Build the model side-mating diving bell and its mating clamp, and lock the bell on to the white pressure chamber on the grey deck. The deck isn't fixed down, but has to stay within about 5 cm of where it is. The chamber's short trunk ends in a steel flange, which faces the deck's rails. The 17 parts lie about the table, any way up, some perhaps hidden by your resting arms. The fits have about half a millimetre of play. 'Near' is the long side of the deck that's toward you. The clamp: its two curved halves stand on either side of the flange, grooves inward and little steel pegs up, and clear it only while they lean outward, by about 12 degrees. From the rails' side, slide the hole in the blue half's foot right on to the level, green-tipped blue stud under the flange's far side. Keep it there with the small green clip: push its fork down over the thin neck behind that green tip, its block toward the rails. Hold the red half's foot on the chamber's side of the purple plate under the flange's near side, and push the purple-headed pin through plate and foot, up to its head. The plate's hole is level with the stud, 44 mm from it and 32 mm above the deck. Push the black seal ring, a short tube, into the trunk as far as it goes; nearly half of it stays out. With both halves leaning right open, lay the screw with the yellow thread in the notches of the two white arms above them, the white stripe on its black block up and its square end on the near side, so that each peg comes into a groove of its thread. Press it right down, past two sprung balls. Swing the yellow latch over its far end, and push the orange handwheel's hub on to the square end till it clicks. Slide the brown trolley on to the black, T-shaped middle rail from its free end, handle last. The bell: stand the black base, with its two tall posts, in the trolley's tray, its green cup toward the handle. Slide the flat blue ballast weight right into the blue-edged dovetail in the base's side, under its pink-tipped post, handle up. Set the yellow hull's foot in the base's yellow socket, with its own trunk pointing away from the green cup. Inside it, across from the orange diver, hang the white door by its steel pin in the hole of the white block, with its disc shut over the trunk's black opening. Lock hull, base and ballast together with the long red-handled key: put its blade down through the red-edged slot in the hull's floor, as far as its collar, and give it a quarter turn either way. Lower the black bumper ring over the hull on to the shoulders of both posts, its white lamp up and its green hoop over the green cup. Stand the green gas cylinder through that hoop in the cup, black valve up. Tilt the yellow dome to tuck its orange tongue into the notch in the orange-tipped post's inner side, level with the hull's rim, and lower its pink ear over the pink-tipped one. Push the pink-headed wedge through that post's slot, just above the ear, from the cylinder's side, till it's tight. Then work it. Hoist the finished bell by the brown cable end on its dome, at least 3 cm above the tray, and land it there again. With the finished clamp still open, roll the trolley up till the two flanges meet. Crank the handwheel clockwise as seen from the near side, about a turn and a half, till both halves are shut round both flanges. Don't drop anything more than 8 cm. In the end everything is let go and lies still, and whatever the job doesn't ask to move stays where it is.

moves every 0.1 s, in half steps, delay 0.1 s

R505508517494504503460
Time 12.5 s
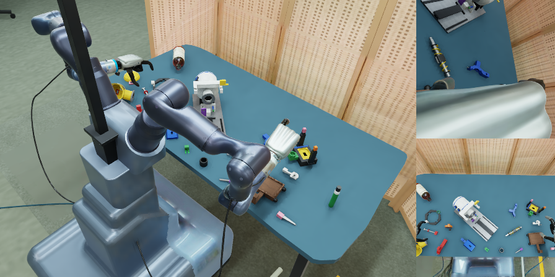C544 R564694458498554584555431546096e526645380 L430717580557582494556466575095e361635545

R509518535489508506460
R512526553484510511464
R515532560480512514480
R513524548486508511494
R509526547486506511500
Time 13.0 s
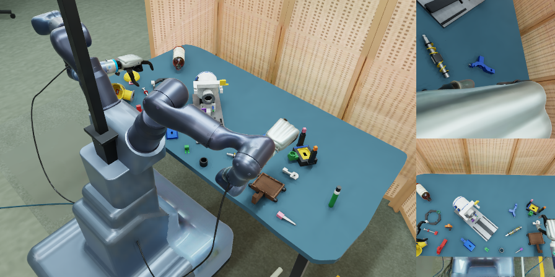C544 R566700468500565576564441550034e529644385 L430717580557582494556466575095e361635545

R510534555480508512500
R505530558482508513500
R502534557484506513500
R501540559482506513500
R498536557482504513500
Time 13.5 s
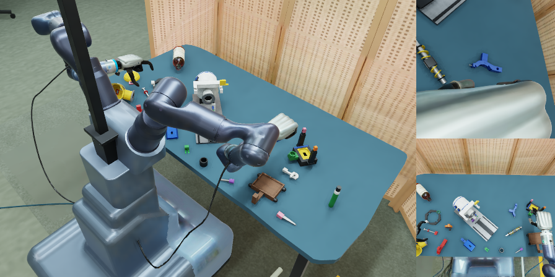C544 R569709481499577564572456554034e534643395 L430717580557582494556466575095e361635545

R497536560483504515500
R499540559479506516500
R498536553482506513500
R496536554482506513500
R496544556479506516500
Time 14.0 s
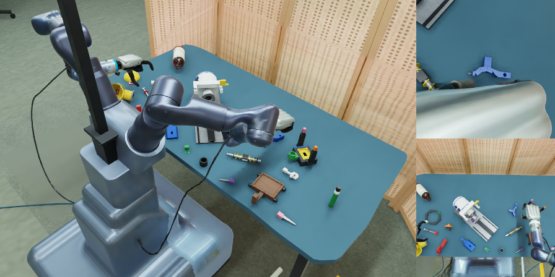C544 R570720495492588547579477556034e537643413 L430717580557582494556466575095e361635545

R493532548484506513500
R492534546482506513500
R494540544480508514500
R489530541486506513500
R489530528492502510500
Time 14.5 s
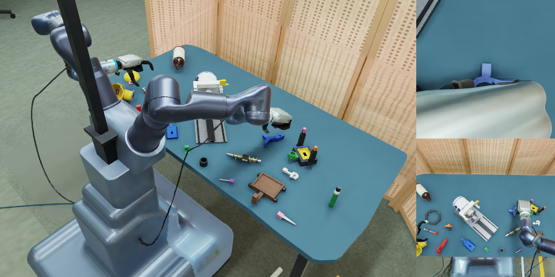C544 R569729506485593533584495554034e536642430 L430717580557582494556466575095e361635545

R494528521495502505500
R493526516495502505500
R492522514
R496514509
R495514505
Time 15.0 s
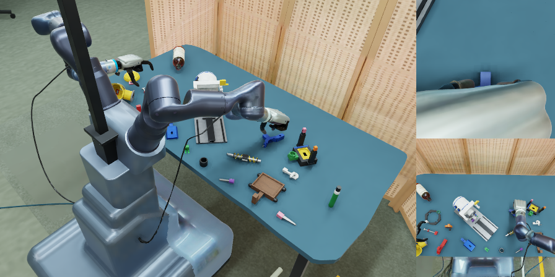C544 R568734509482594530585499553034e534645437 L430717580557582494556466575095e361635545

R496514503
R496516503
R496516503
R496516503
R496510503
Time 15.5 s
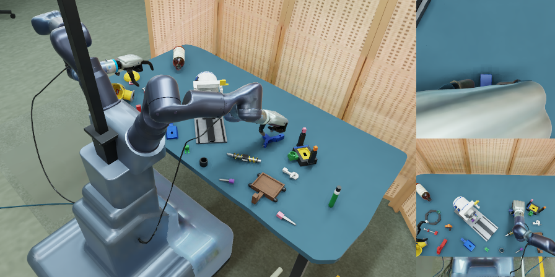C544 R568738510482594530585499553034e533647438 L430717580557582494556466575095e361635545

R498504500
hold
hold
R498506502498500500500
R498512502
R494516503
